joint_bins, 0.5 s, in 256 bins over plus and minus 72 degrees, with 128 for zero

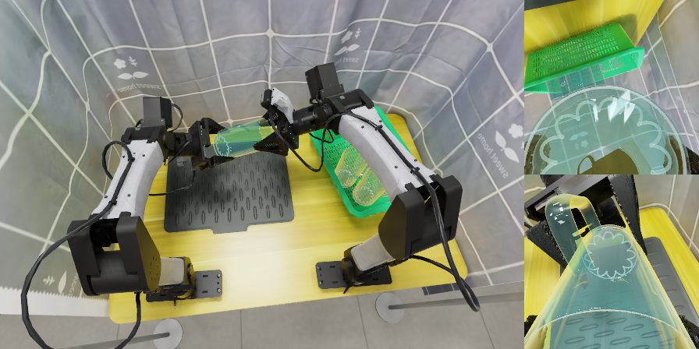R joints 16 89 79 -47 -56 -43, 307 4 269, 7 88 -48, 98 -16 -14, 78. L joints 0 82 63 -43 57 -102, 312 88 223, 25 -84 -48, 95 10 30, 72. Camera -93 28 839, 45 -3 -89, -7 -100 0

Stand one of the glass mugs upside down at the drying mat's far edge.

123 128 133 113 123 117 254 129 129 129 125 129 131 163
